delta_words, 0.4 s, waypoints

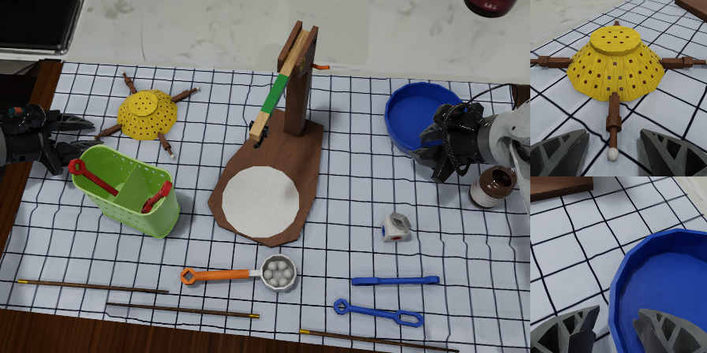R 276 750 406, -42 82 40, 54 -13 83, 31. L -324 784 449, 70 57 43, 52 0 -85, 39. Camera 806, 0 91 42, 100 0 0

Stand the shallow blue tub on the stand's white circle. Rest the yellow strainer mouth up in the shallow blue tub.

R left 11 down 11 away 4 tipaway 0 close 1 L right 10 down 7 away 6 tipaway 0 close 1
